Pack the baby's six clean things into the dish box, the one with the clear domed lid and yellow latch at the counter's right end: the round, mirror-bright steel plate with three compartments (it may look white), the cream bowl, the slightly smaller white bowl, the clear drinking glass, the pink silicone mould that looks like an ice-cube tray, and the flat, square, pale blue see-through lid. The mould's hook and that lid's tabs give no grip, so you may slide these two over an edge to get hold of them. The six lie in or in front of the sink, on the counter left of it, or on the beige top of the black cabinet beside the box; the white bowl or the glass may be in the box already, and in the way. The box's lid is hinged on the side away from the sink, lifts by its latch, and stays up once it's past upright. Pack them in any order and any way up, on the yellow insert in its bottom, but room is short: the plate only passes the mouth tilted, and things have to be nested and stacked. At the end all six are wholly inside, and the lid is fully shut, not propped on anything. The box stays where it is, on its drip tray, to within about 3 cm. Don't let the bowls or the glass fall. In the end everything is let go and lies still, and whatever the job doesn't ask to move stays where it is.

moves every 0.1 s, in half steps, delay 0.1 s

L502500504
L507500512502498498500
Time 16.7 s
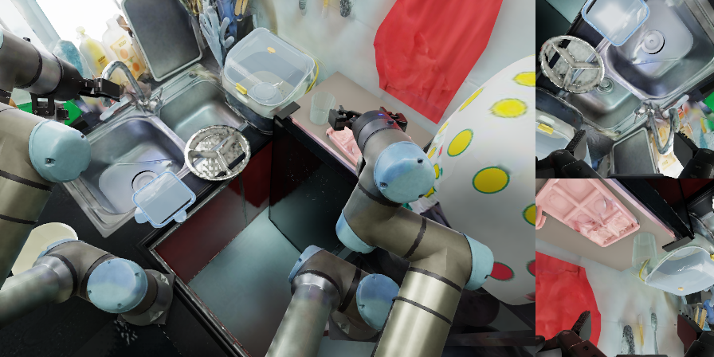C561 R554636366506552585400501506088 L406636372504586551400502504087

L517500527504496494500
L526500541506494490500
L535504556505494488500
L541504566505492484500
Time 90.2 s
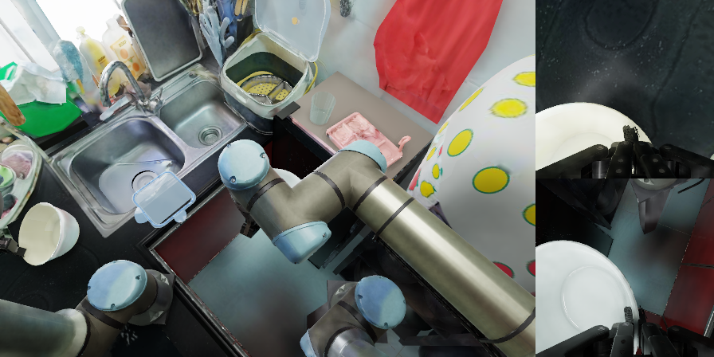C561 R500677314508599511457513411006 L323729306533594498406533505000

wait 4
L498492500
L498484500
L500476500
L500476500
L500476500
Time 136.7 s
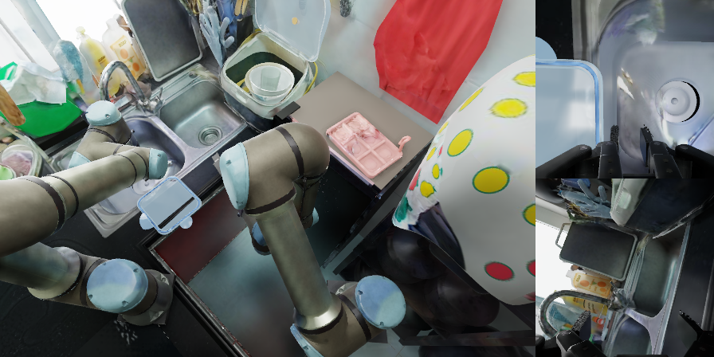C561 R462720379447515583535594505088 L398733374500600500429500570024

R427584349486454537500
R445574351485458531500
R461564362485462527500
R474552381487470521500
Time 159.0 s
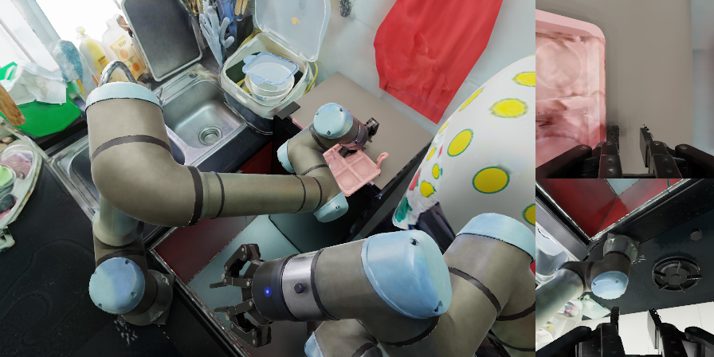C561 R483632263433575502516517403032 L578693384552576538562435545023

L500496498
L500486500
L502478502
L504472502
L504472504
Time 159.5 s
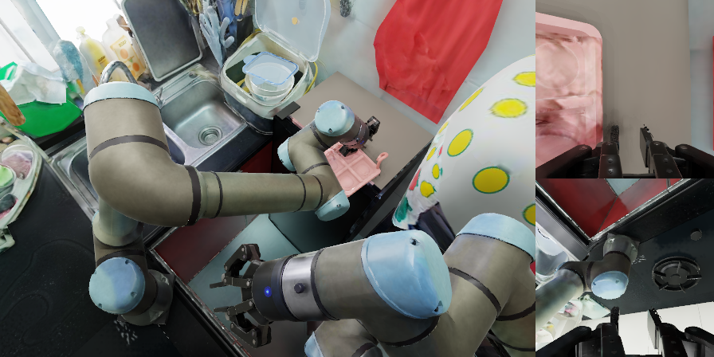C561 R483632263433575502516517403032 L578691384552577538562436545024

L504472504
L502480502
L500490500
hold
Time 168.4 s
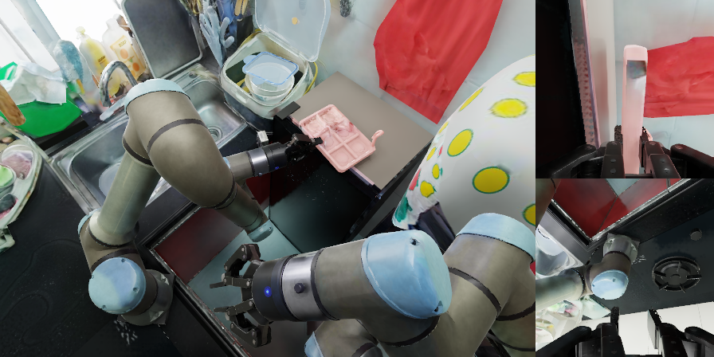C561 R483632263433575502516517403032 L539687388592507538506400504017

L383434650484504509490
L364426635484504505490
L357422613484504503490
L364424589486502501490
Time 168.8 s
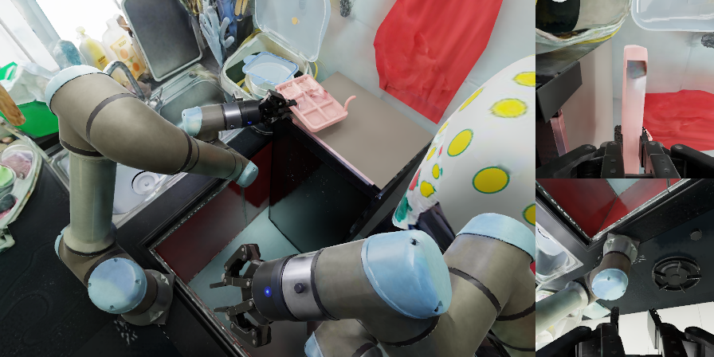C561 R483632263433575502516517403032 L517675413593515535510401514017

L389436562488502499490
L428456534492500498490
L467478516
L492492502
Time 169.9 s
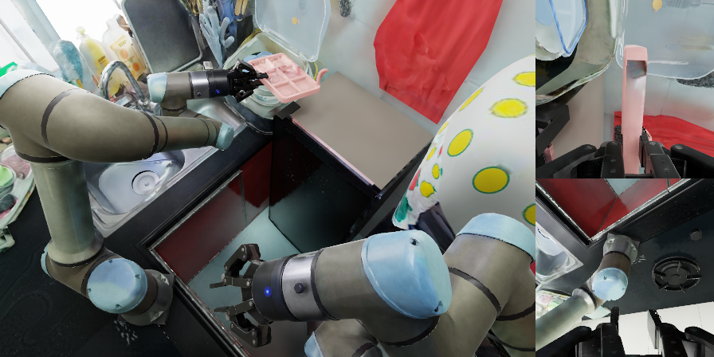C561 R483632263433575502516517403032 L502667424593518533512403520017

L493542598495506516490
L487544609493508516490
L480546613491510516490
L471544610491510514490
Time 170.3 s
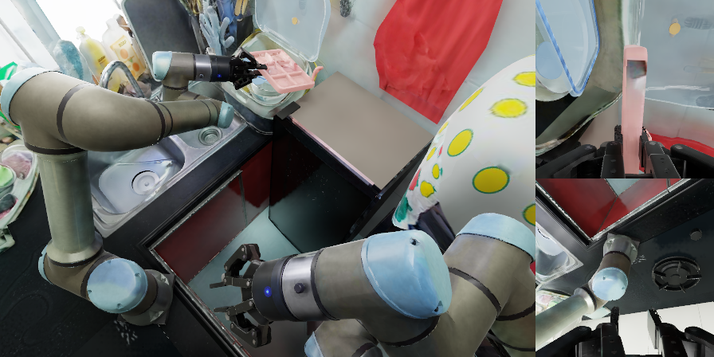C561 R483632263433575502516517403032 L500674441592528528522405522017

L465540602491510512490
L464534590492510510490
L466528574494508506490
L471522556494506504490
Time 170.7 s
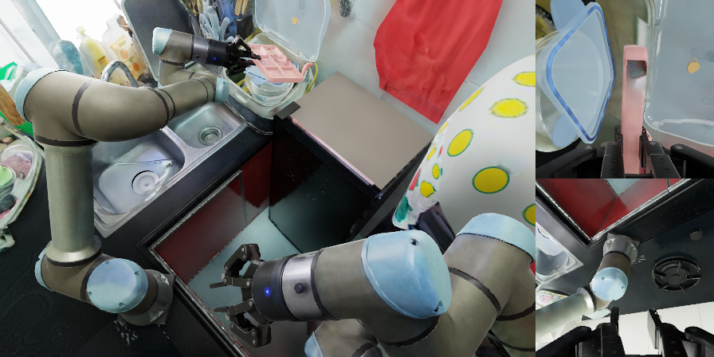C561 R483632263433575502516517403032 L494680459591536520531408526017

L480516535
L491508516
L498506504
hold
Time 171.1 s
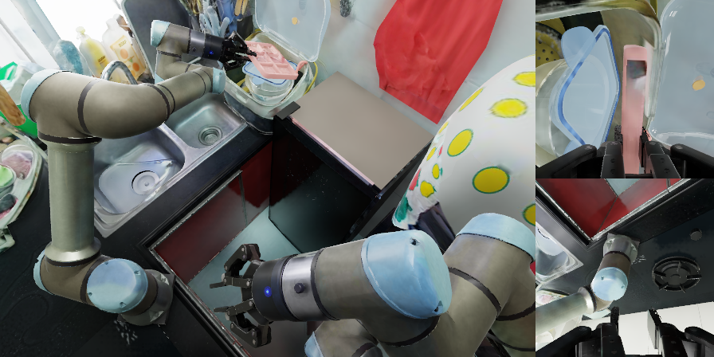C561 R483632263433575502516517403032 L491682465591538518533409527017

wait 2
L498514502498500502490
L498526504
L496536504498500504490
L498530504498500504490
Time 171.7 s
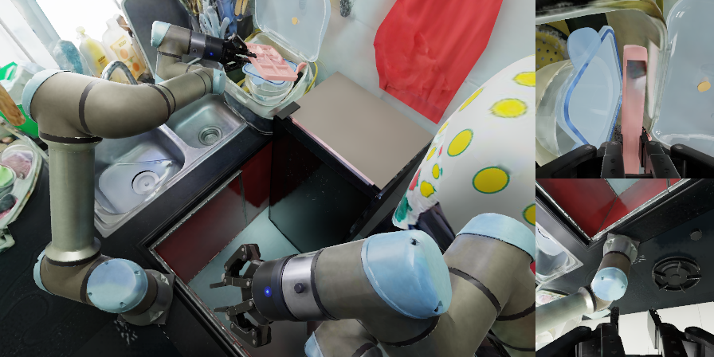C561 R483632263433575502516517403032 L491685465590539517533410528017

L498516502
L498508502
L500502502500500500523
L500502500500500500523
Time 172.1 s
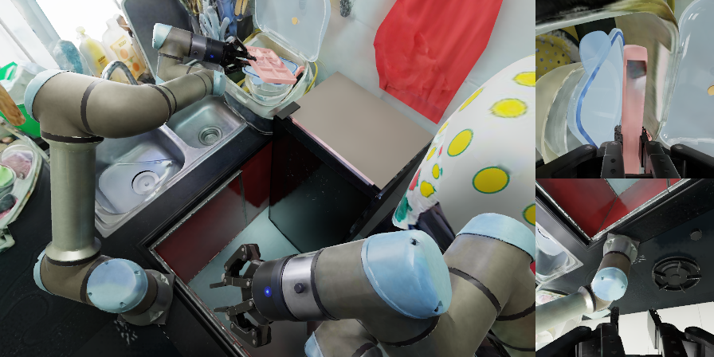C561 R483632263433575502516517403032 L491687465590540517535411528017

L500500500500500500523
L500500500500500500514
hold
hold
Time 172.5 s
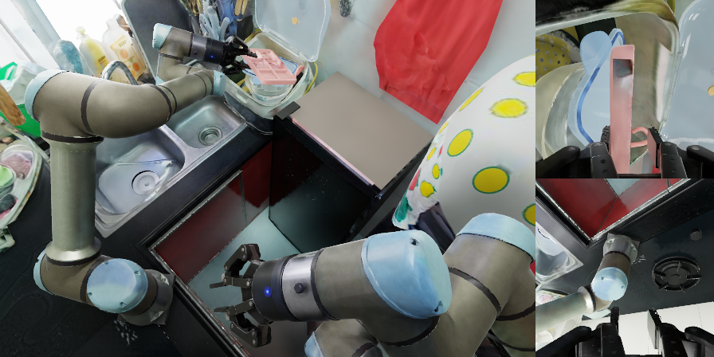C561 R483632263433575502516517403032 L491688465590540517535411528040

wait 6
L500506500495500512500
L498510500487500525500
L498510500484500535500
L498506500484500535500
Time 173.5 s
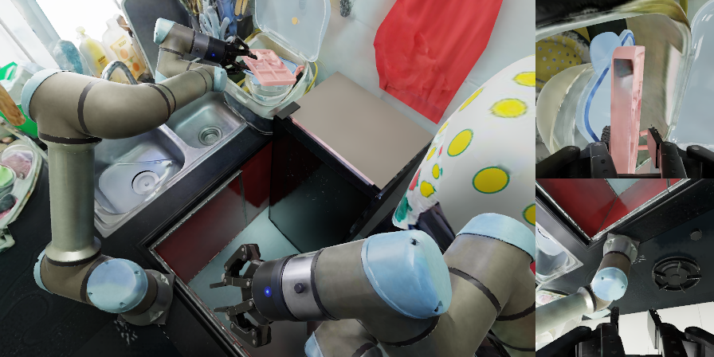C561 R483632263433575502516517403032 L490690465584552514545418534040

L490504496489502529500
L482498495493502520500
L484496497496500510500
L484494499
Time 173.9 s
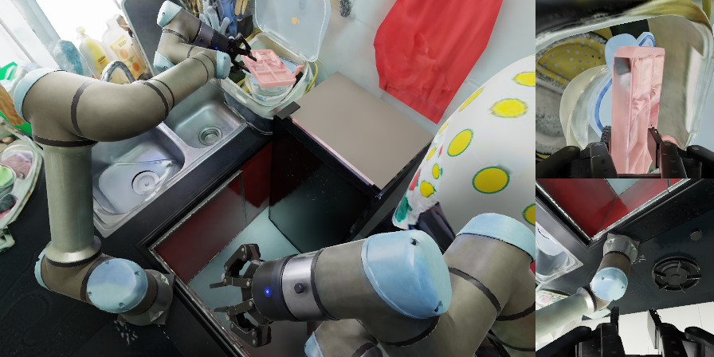C561 R483632263433575502516517403032 L488691465576565510557427539040

L484494499
L480492497
L482488495
L480484495
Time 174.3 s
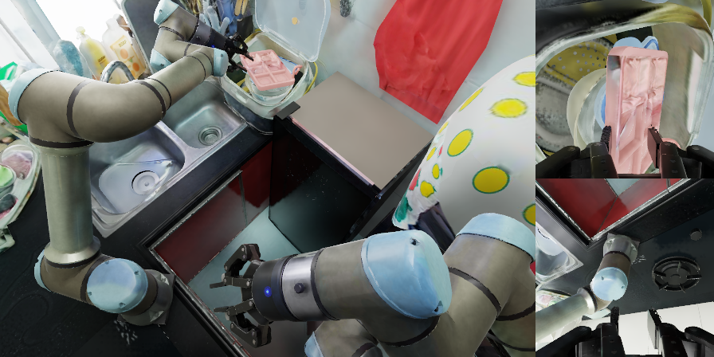C561 R483632263433575502516517403032 L486690465575565510557428539040

L484474497
L488470499
L492464498
L492468498
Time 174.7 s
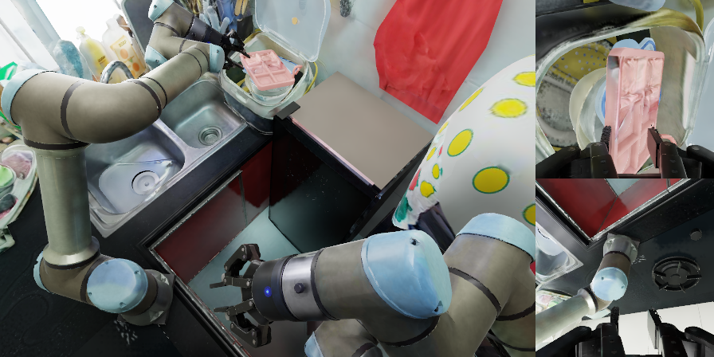C561 R483632263433575502516517403032 L483686464575565510557428539040

L496480498
L498492500
L500496500
L500496500
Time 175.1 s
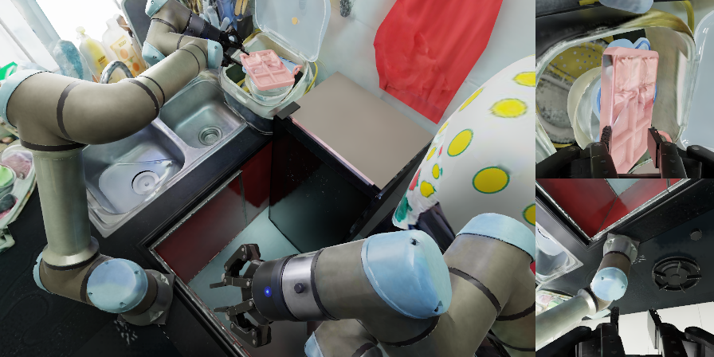C561 R483632263433575502516517403032 L483684464575565510557428539040

L500496500
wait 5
L518458505506498502500
L561360511522488507500
L597264509536478508500
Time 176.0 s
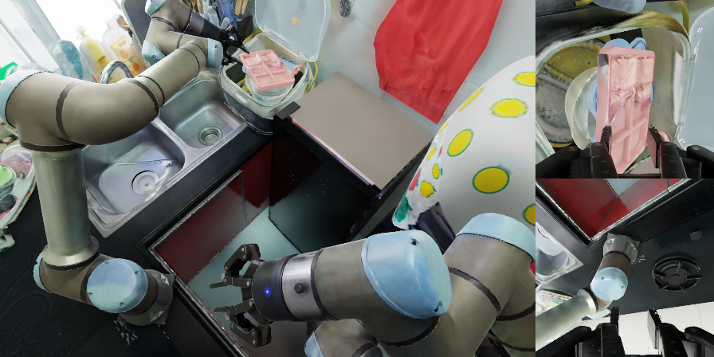C561 R483632263433575502516517403032 L486676465574565514557427537040

L590268500534478504500
L548370498518488499500
L514464499
hold
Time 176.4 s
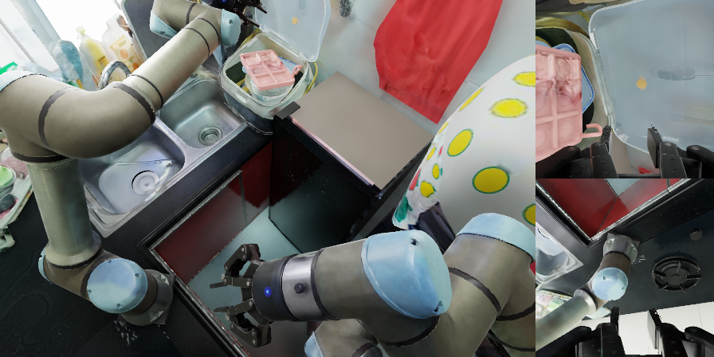C561 R483632263433575502516517403032 L497646465571563531555423531040

L500504500
L500504502
L500504502
L500504500
L500504500
L500504500
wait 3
L513490515502494502500
L542454550506480502500
L582404588512464499500
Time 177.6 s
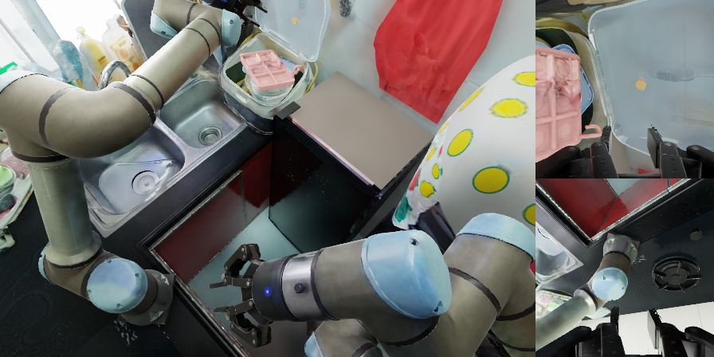C561 R483632263433575502516517403032 L499644467569563535554423532040

L605368603516452493500
L602364587515452487500
L573398555511466487500
L535450524506484492500
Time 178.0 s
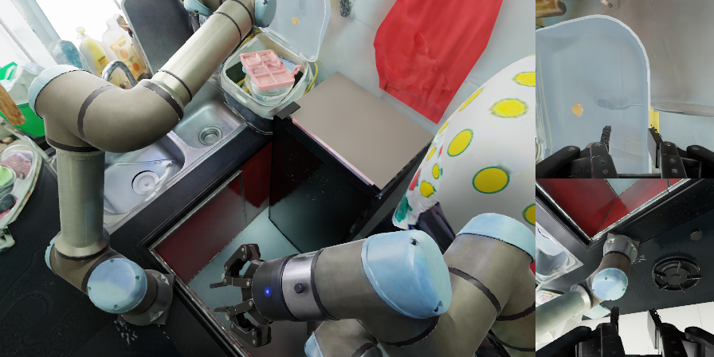C561 R483632263433575502516517403032 L517621483560555558539416538040

L510488506
hold
hold
hold
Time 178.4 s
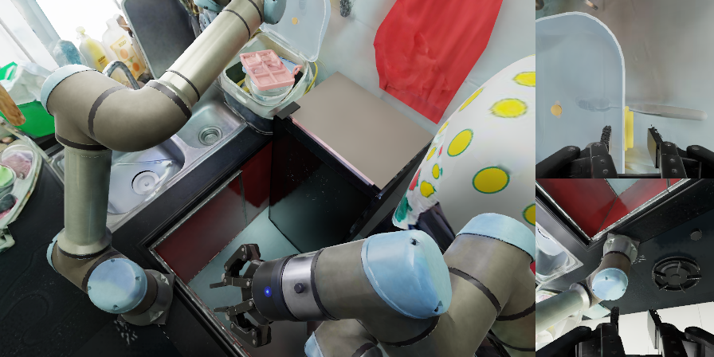C561 R483632263433575502516517403032 L518620484560554560538416539040

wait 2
L506504508
L515510515
L519516521
L521522521
L519522521
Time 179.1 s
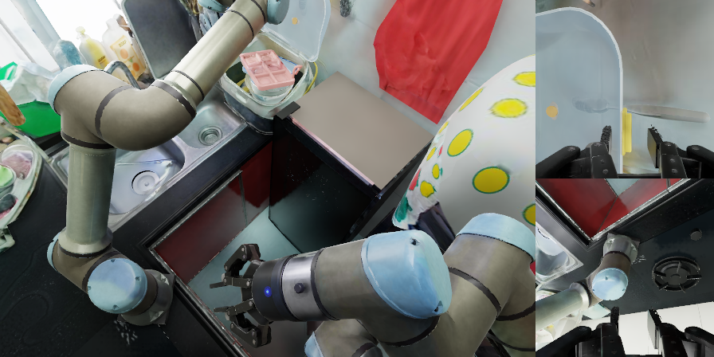C561 R483632263433575502516517403032 L520621486560554560538416538040

L521522521
L517520519
L511514511
L504508506
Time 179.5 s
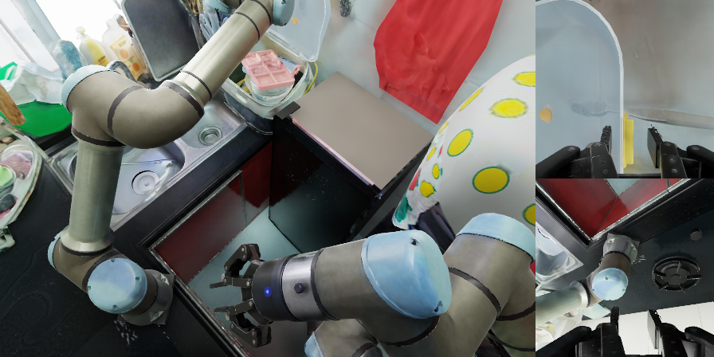C561 R483632263433575502516517403032 L523624490560554560538416538040

L502504502500500500460
L502504502500500500460
L502502502500500500461
L500504502500500500477
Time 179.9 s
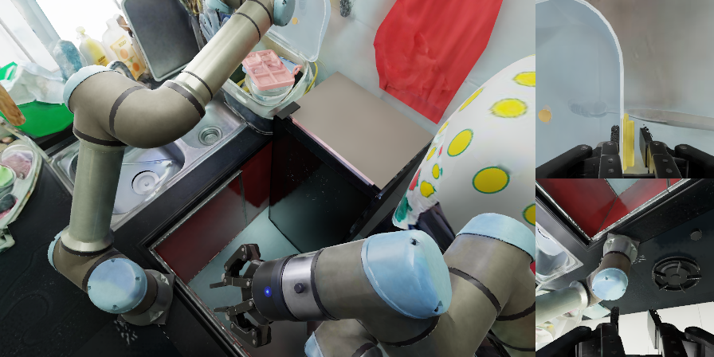C561 R483632263433575502516517403032 L524625490560554560538416538021

L500502502500500500479
L500502502500500500479
L500502500500500500479
hold
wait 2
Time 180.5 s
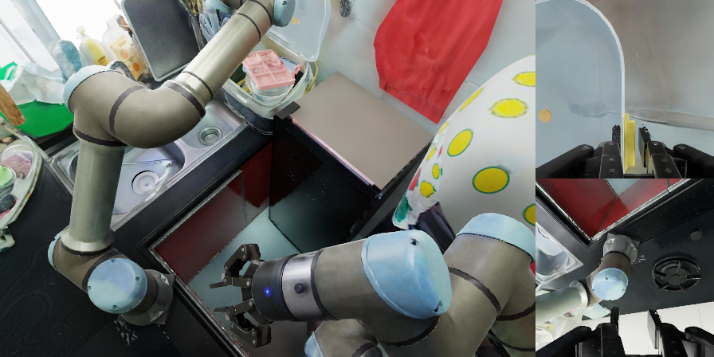C561 R483632263433575502516517403032 L524625490560553560537415538021

hold
L492502492504500498490
L483500485508500494490
L477500477509500490490
L475500477509500490490
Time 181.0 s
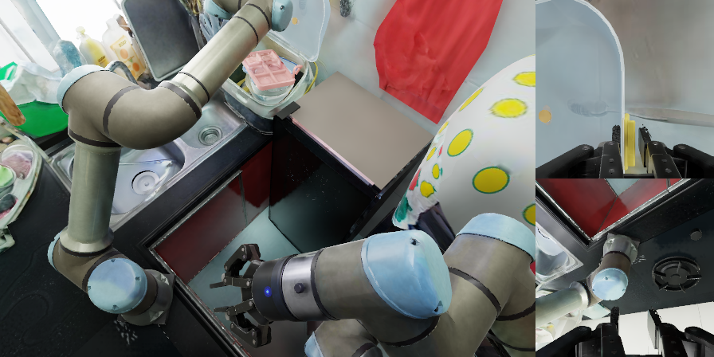C561 R483632263433575502516517403032 L522624488561549562535413534021

L475502477509500490490
L477500479509500490490
L477502479509500490490
L477504479511500489490
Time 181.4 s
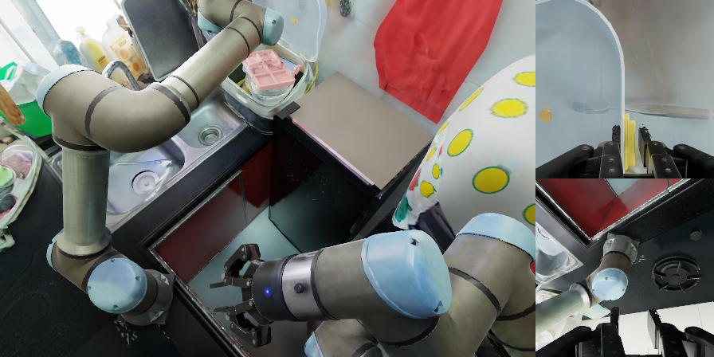C561 R483632263433575502516517403032 L518624484565540565528408529021

L475504477511500489490
L475504477511500489490
L475504477509500490490
L477504479509500490490
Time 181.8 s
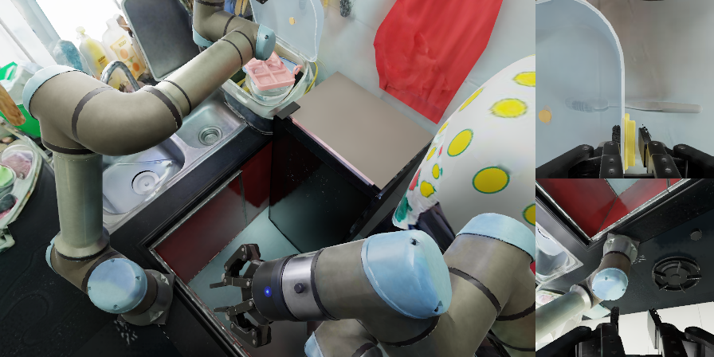C561 R483632263433575502516517403032 L513624479567531568522405522021

L477506479509500490490
L477506479509500490490
L475508477511500489490
L477508479511500489490
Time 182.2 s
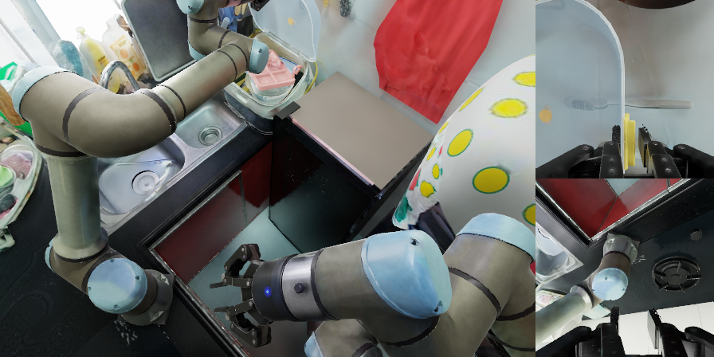C561 R483632263433575502516517403032 L510625476569523569516403516021

L475508479511500487490
L477508481509500490490
L477510479508500492490
L479512479506500494490
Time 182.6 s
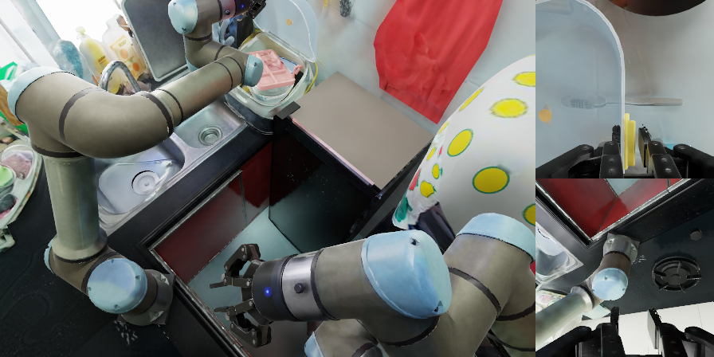C561 R483632263433575502516517403032 L506626472570513570509401509021

L477514479506500494490
L479514479504500496490
L479518481500500500528
L481522481494500504527
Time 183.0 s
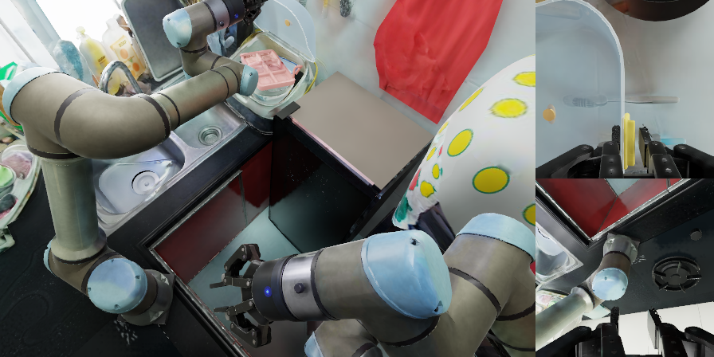C561 R483632263433575502516517403032 L502628468570508571506400506021

L483524481492500508527
L483522481492500508519
L481518481492500508508
L481520483492500508500
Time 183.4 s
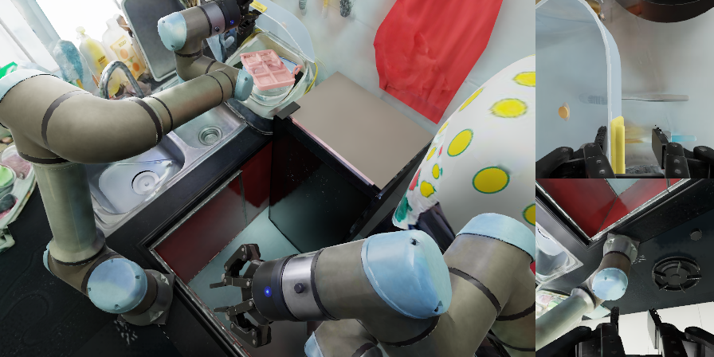C561 R483632263433575502516517403032 L499633465570515570510401510049

L481518481492500508500
L483518483494500506500
L481518483496500504516
L483520483498500502516
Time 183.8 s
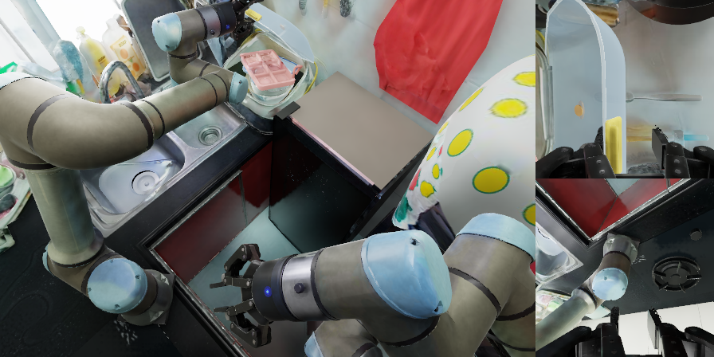C561 R483632263433575502516517403032 L496637461569521569515402515049

L481520483500500500515
L483520483
L481520483
L483518483
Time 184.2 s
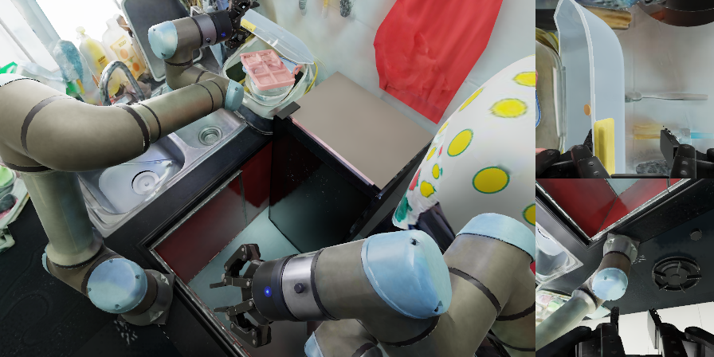C561 R483632263433575502516517403032 L493641458569522569515402516065

L483520485502500500515
L485522487502500498515
L485524487502500498513
L487528487502500498500
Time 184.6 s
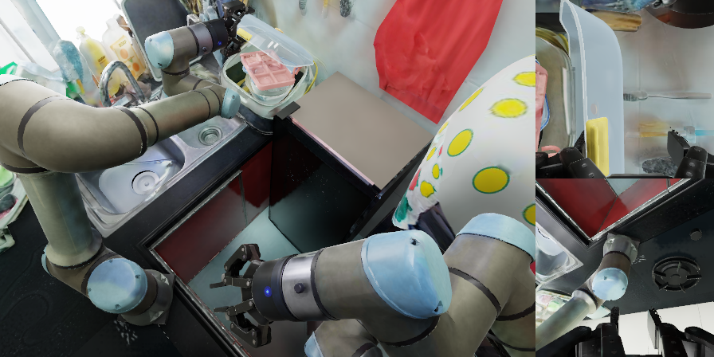C561 R483632263433575502516517403032 L490645455569520570514402515079

L487530487
L487528489502500498500
L488528491502500498508
L490530491502500496508
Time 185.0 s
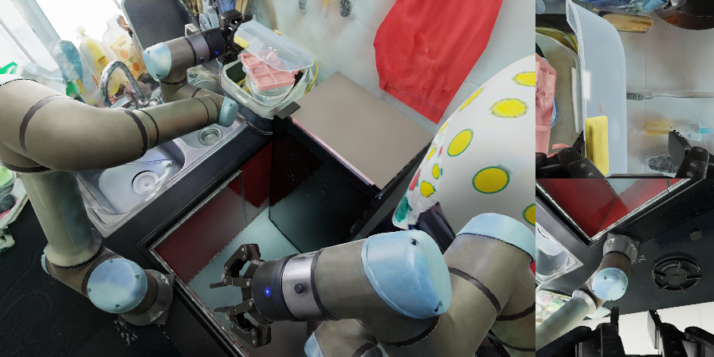C561 R483632263433575502516517403032 L488650453569519570513402513079

L490532491502500498508
L492532492502500498500
L490532492
L492532492502500498500
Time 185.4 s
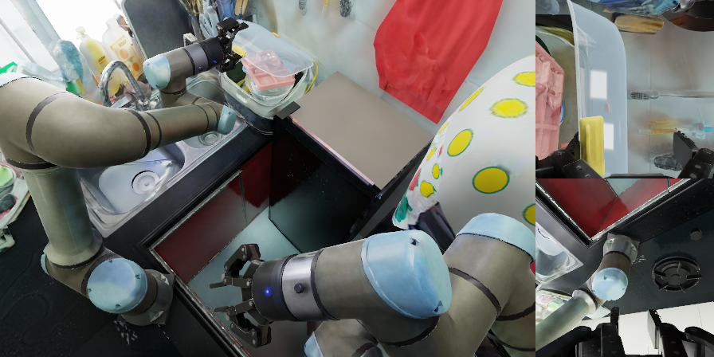C561 R483632263433575502516517403032 L487655451569517570512401512087

L492532492
L494532494504500498500
L494534494
L494534494502500498500
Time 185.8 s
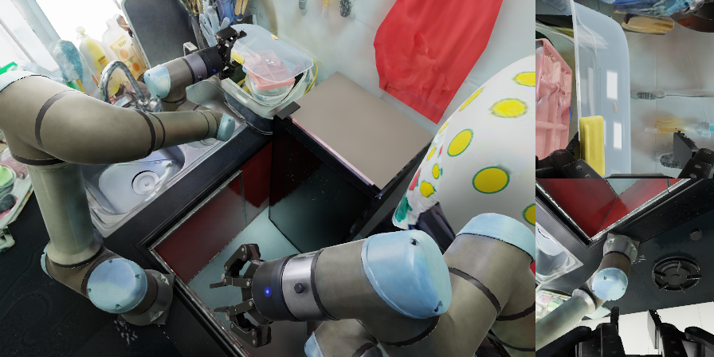C561 R483632263433575502516517403032 L486660450569515570511401511087

L494534494502500498500
L494534494
L494534494502502498500
L494532496
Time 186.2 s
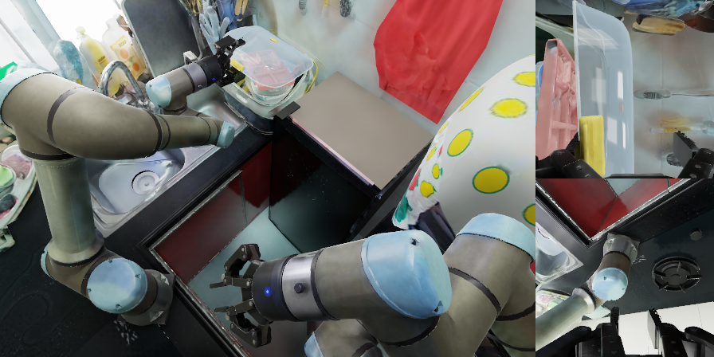C561 R483632263433575502516517403032 L485666448570513570510401509087

L494532496502500498500
L496532498
L496534498502500498500
L498534498502500496500
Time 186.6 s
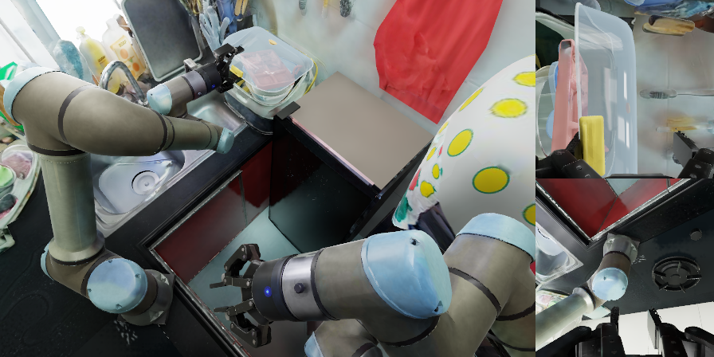C561 R483632263433575502516517403032 L484672448570512571509401508087

L496536496
L496534498502500498500
L498534498
L500534500
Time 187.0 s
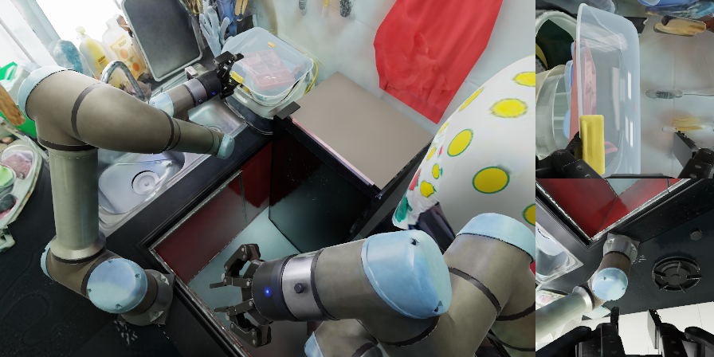C561 R483632263433575502516517403032 L483677447570510570507401507087

L500534500502500498500
L500534500
L496530498
L494528494
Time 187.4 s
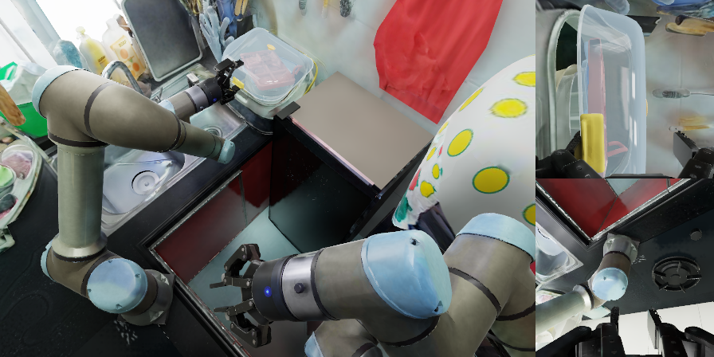C561 R483632263433575502516517403032 L483684447570509570506400507087

L487524489
L483520485
L485510489
L487506489
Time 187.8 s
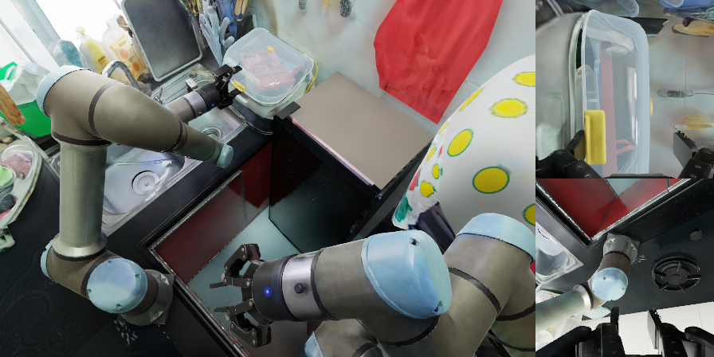C561 R483632263433575502516517403032 L481687445570509570506400507087

L485502487
L483500485
L483492485
L483486485
